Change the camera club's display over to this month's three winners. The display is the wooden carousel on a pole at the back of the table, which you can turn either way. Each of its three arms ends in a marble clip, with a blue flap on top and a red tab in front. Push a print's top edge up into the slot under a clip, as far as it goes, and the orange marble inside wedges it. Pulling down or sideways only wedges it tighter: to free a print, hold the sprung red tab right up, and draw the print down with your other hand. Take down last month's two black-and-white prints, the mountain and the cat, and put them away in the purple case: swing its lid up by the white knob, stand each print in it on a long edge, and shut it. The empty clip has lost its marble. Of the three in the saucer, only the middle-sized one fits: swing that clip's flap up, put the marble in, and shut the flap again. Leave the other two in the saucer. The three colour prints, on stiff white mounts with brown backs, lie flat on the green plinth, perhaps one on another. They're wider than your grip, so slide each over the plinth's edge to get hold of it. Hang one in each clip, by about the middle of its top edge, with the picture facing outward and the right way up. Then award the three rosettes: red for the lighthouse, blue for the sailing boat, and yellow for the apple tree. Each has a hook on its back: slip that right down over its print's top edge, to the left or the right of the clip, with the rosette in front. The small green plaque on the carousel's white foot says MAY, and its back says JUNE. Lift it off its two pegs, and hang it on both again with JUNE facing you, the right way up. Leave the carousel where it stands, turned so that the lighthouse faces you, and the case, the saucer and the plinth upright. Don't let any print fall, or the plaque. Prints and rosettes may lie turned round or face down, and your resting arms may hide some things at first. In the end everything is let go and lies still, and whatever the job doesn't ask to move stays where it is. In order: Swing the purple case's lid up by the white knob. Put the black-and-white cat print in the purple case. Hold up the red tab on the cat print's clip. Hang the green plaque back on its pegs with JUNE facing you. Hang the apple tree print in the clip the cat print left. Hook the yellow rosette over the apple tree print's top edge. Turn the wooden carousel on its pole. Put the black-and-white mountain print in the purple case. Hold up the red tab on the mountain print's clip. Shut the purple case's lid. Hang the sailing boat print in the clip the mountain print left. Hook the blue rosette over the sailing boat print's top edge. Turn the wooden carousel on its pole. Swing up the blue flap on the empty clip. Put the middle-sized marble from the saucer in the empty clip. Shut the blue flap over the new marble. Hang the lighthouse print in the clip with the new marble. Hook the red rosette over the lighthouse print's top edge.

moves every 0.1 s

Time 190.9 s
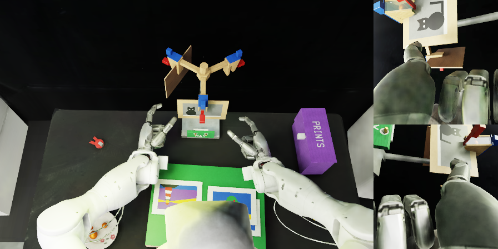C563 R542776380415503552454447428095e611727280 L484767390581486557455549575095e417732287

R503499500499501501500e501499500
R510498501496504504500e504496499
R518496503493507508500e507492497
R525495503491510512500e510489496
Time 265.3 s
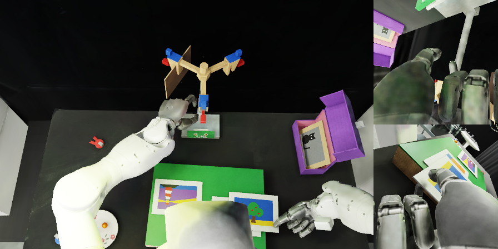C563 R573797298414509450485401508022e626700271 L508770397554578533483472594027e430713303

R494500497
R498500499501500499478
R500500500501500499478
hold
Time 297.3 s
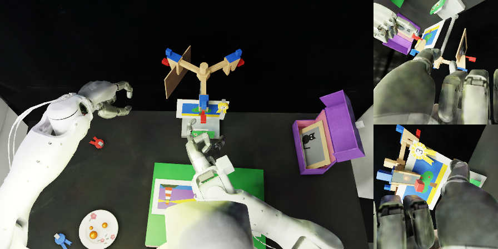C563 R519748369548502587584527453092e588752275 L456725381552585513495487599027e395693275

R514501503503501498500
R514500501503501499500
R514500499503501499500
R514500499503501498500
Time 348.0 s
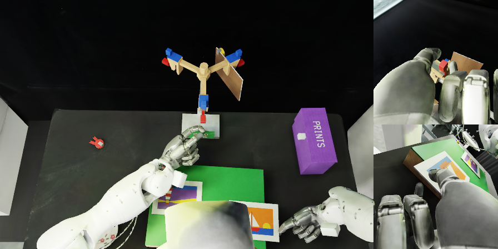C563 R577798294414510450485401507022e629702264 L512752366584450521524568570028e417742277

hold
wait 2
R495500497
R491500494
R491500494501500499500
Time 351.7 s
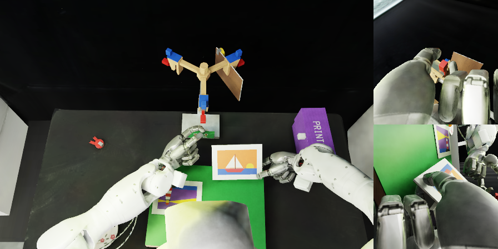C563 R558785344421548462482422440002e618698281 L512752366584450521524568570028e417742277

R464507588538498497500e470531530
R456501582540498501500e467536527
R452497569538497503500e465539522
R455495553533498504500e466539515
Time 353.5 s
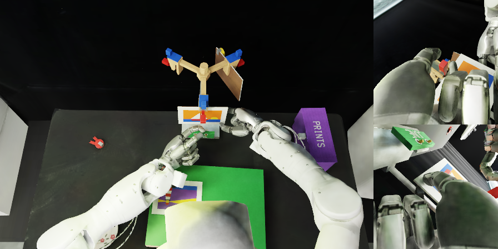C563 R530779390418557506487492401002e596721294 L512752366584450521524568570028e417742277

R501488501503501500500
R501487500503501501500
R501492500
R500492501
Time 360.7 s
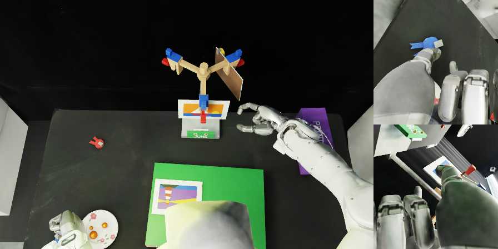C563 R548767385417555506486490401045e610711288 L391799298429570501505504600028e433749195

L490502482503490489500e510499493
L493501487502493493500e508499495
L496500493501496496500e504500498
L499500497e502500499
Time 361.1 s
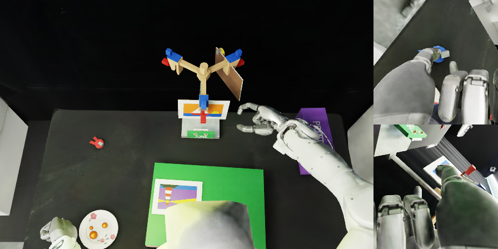C563 R548767385417555506486490401045e610711288 L389799293436577497496501600028e436748194

hold
hold
hold
hold
L498502500500498500521
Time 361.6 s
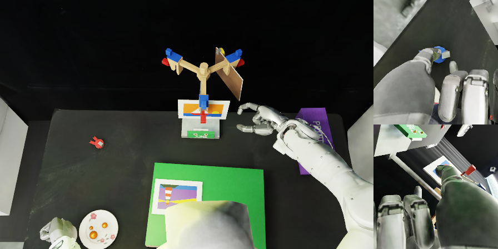C563 R548767385417555506486490401045e610711288 L389800293436577496496501600032e437748194

L497504499500496500521
L499508500501497500510
L500512500
L500512500
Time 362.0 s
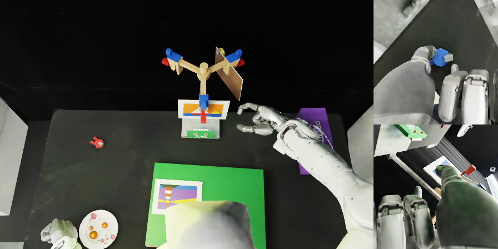C563 R548767385417555506486490401045e610711288 L388804293436577495492501600047e438750195

L500511501
L500509501e507506504
L500506501500500500492e507505504
L500504500500500500492
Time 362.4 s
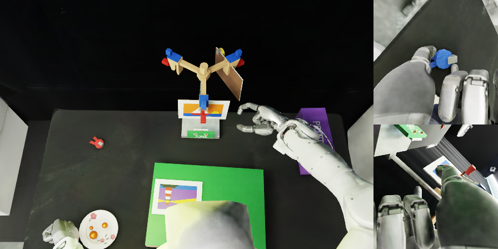C563 R548767385417555506486490401045e610711288 L388807293436577495493500600043e440751196

L500502500500500500489
L500502499500500500493
L500502499500500500485
L500501500500500500487
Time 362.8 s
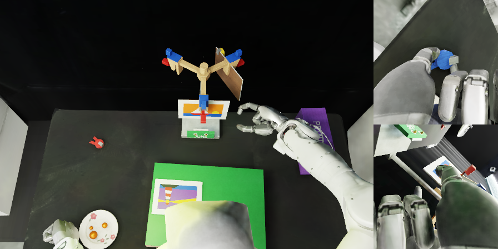C563 R548767385417555506486490401045e610711288 L388807293436577495493500600033e440751196

L500501500499500500489
L500501500499500500489
L500501499500500500489
L500495499
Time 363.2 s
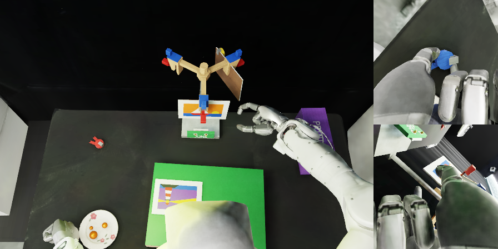C563 R548767385417555506486490401045e610711288 L388807293436577495493501600033e440751196

L500489500
L500486500
L500486500
L500486500
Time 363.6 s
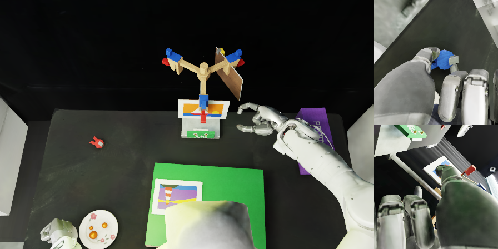C563 R548767385417555506486490401045e610711288 L388801293436577495493501600033e439750195

L500488500
L499495500
L499499501
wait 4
L502498505500502502490e497500501
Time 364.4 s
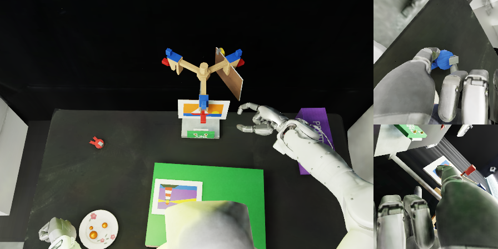C563 R548767385417555506486490401045e610711288 L388799293436576495493501600033e438750195

L506494520500508507490e488500505
L513487539501516514490e477500511
L523480552503524520490e468498516
L535476559504529524490e462495520
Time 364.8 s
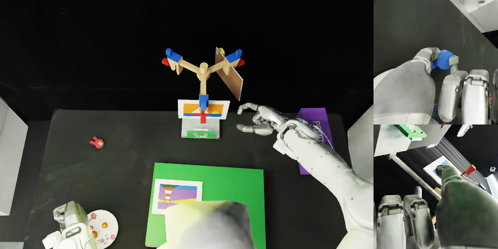C563 R548767385417555506486490401045e610711288 L396793311421559517521500598033e428749200

L546474558505532527490e459493524
L555473551507534528490e459489525
L561476541508535526490e461486526
L561482528507533523490e466484525
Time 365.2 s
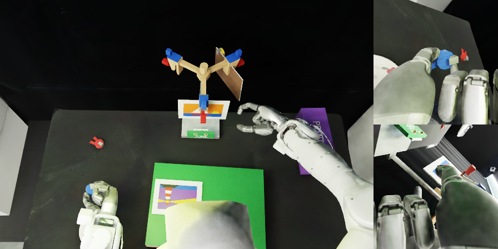C563 R548767385417555506486490401045e610711288 L421783331425522562565509575033e411745211

L554488515506528520490e473485522
L543493506505522515490e480487516
L525496502503513508490e488492510
L509498501501505503490e496497504
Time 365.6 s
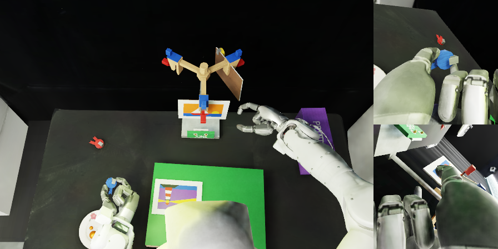C563 R548767385417555506486490401045e610711288 L436780333442505581580518556033e404740217

L502499500
hold
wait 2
L505496503502502500490e500501502
L517485511507506502490e499503509
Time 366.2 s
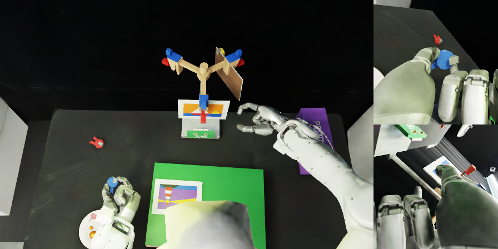C563 R548767385417555506486490401045e610711288 L438778335445502583582518554033e403740219

L532470519514512504490e497505517
L547457523520518506490e496505524
L560447520525523508490e495504530
L570441511528528510490e494501534
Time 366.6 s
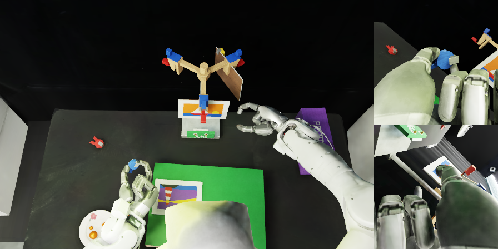C563 R548767385417555506486490401045e610711288 L461758343473468591594512532033e402742229

L575443498530530512490e493498536
L575448484530531513490e494495537
L571458472529532515490e493491534
L563472463527532516490e494488532
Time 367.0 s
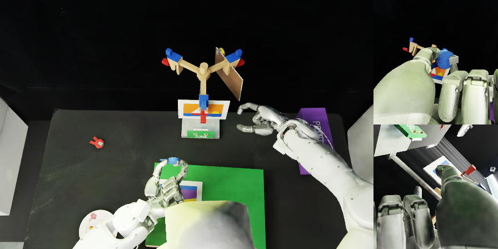C563 R548767385417555506486490401045e610711288 L493738334525431568596527493033e399739244

L551485459524529517490e494486528
L539496460520525516490e495486522
L527504466516521514490e496488518
L517507474511515511490e497490512
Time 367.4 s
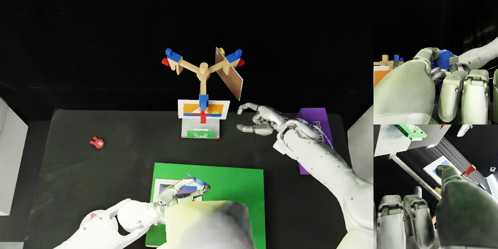C563 R548767385417555506486490401045e610711288 L508737318560426531580553472033e397734253

L508505485506508507490e498494506
L502502495502503502490e499498502
hold
hold
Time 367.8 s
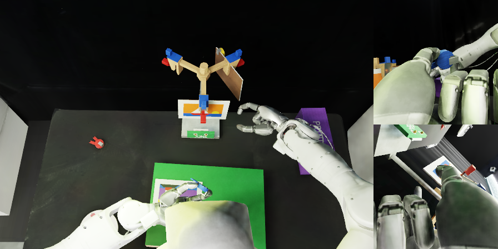C563 R548767385417555506486490401045e610710288 L509738315564427526577557470033e397733255

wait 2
R498499499497500501500e500498501
R495497495491499501500e500491502
R491494489484498500500e499483504
R489491483479497499500e499476504
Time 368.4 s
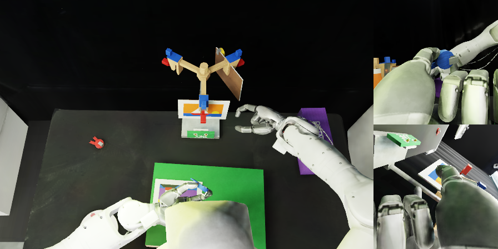C563 R545765381416554494488472405045e610705289 L509738315564427526577557470033e397733255

R490488476476495498500e499473504
R492487471476494497500e499472502
R495486471479494496500e499474501
R498489475484495497500e499479500
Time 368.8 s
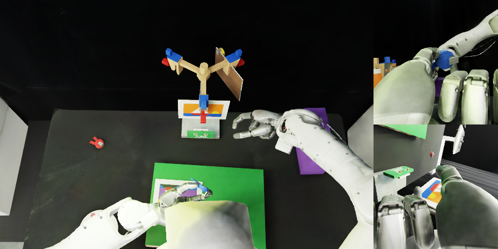C563 R542760369420551469494442419045e610695290 L509738315564427526577557470033e397733255

R499492484490497498500e499487499
R500497494496499499500e500496500
hold
hold
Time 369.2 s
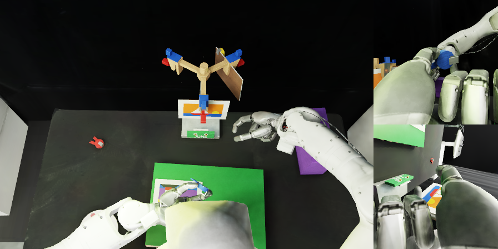C563 R542758366421550465495437422045e609691290 L509738315564427526577557470033e397733255

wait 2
R491493490498495500500e498494501
R472476462491485499500e494479501
R459460432484475496500e489463500
R465454415482470493500e487455497
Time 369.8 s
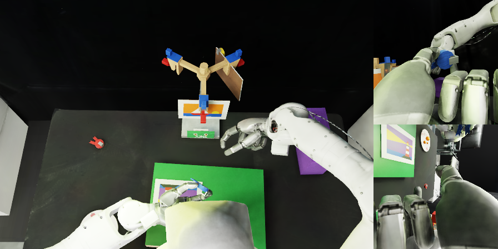C563 R531749349432545442509427432045e607683290 L509738315564427526577557470033e397733255

R481460419484472492500e488458494
R494475447490482493500e492472494
R499491480496494497500e497489497
R500499497
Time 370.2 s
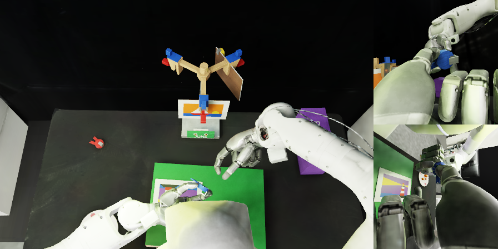C563 R526738326455539419519416449045e603671288 L509738315564427526577557470033e397733255

hold
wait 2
R484501491500499501500e498502502
R456501474499499502500e496505506
R454500469499499502500e495506506
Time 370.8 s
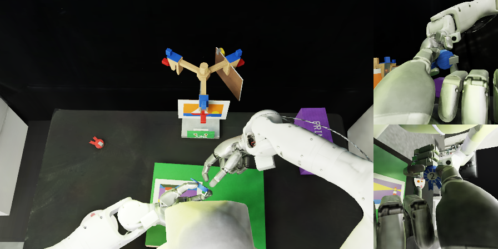C563 R515738319455537419521416450045e603672289 L509738315564427526577557470033e397733255

R479500484e498503503
R496500497
R500500501
hold
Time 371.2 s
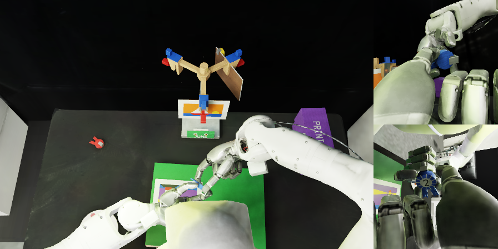C563 R512738317455536418522416450045e602673290 L509738315564427526577557470033e397733255

hold
hold
hold
R500501499499500501472
R500502499498499502472
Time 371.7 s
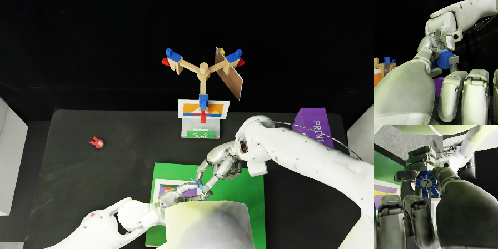C563 R512738316455535418523416451032e602674290 L510738315564427526577557470033e397733255

R500501500499499502489
R500501500500500501489
R500501500500500500489
hold
hold
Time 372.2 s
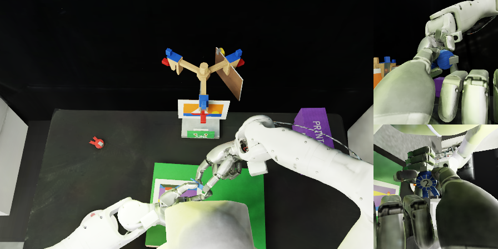C563 R512738316455534418524416452032e602674290 L510738315564427526577557470032e397733255

L500499500500500500519
L500499500500500500519
L500500500500500500512
hold
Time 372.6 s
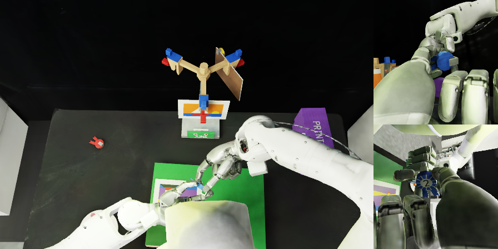C563 R512738317455534418524416452032e602674290 L510738315564427526577556470047e397733255

hold
hold
L492503496e495493496
L473508486e485477487
L461510478e479464482
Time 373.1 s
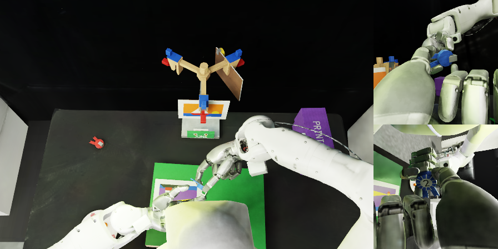C563 R512738316455534418524416452032e602674290 L502740311563427526577556470047e393727252

L468508481e485469486
L486504492e494486494
L498500499
hold
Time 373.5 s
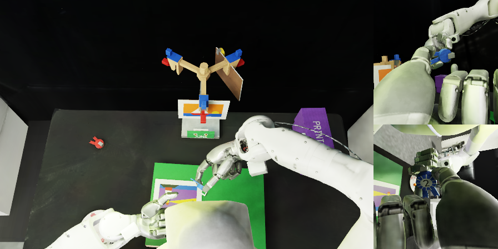C563 R512738316455534417524416452032e602674290 L496741308564427526577557470047e390721249

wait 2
R499499500499501501490e501500500
R497497500497504503490e503502499
R494494500494507505490e505504498
R493492501490510507490e506505498
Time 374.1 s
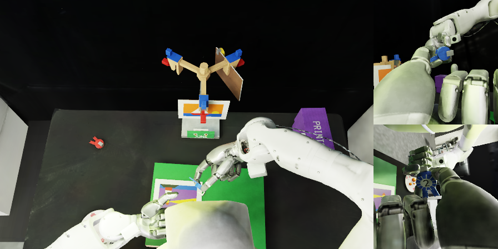C563 R510736316447526419525414456032e604676290 L496741308564427526577557470047e390721249

R492490504488513509490e508506497
R491488506486516510490e510508496
R492487509483519510490e512509495
R495488513481520510490e512510494
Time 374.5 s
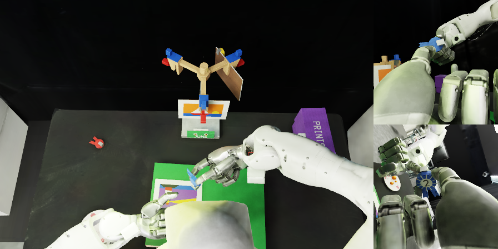C563 R506732319429503430528410468032e607678288 L496741308564427526577557470047e390721249

R498489517479521511490e512511493
R502491520477522511490e513511492
R506494523476523510490e513511491
R510498524475523509490e513511490
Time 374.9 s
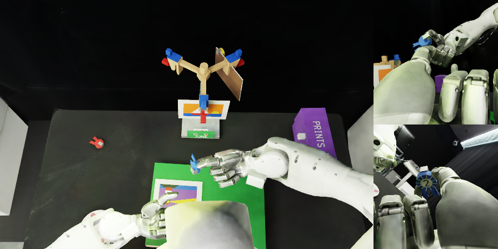C563 R507727328412467467537408492032e613684284 L496741308564427526577557470047e390721249

R513503524474522508490e513511490
R515508523474521507490e512510490
R517511521474519506490e511509490
R518514518475517506490e510509490
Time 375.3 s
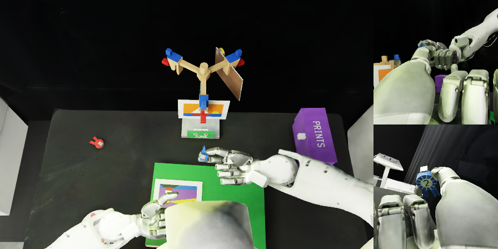C563 R514731338413453511548414515032e618688280 L496741308564427526577557470047e390721249

R518516514477516506490e509508491
R517516511479514505490e508507491
R515515508482511504490e507506492
R512513505485509503490e506505494
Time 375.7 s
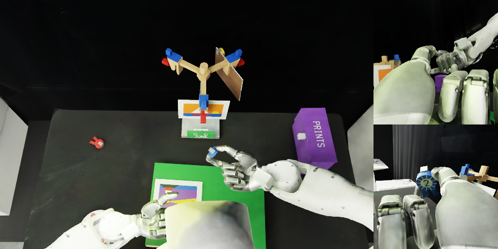C563 R520737342421455541559424529032e621691277 L496741308564427526577557470047e390721249

R509510503489506502490e504503495
R506506502494504501490e502502497
R502503501497502501490e501501499
hold
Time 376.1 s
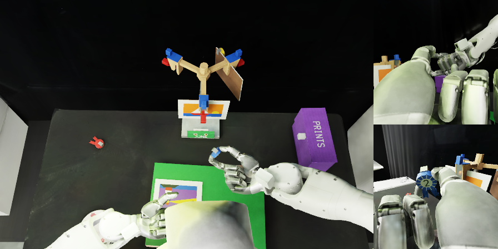C563 R522739343424457548561428532032e622692276 L496741308564427526577557470047e390721249

hold
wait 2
R500499504500501500490e499500501
R501495516499506501490e497500504
R502492530498513502490e495501507
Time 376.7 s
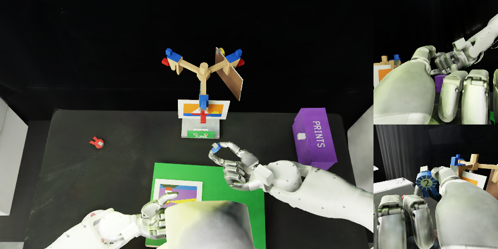C563 R523738348428456554565429529032e621692277 L496741308564427526577557470047e390721249

R502490540497518502490e492502510
R504489546495521502490e490502513
R506490549492523503490e488503514
R508493547490524503490e487504515
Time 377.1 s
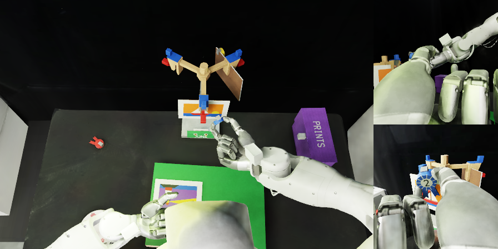C563 R525733369453460579574434512032e617693283 L496741308564427526577557470047e390721249

R508497541488524503490e486505515
R507500534486523503490e485505515
R505505525484520502490e485505514
R503508517484516501490e486506512
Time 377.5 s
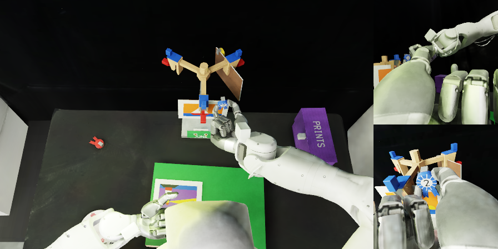C563 R529734382484479596579438500032e611695289 L496741308564427526577557470047e390721249

R500509510485513501490e487506511
R498509504487510501490e489505509
R498507500490507500490e492503506
R499504500494504500490e495502504
